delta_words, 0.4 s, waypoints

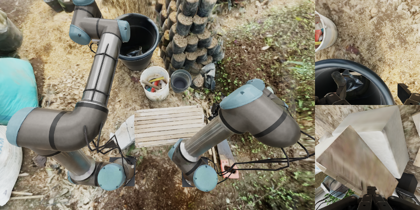R 318 938 193, -76 31 -57, 64 50 -58, 0. L -273 741 575, 3 100 9, -100 2 3, 87. Camera 1096, 0 96 29, 100 0 0

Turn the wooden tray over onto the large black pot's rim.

R right 0 close 1 L left 20 down 37 near 144 cw 26 tipright 20 close 29
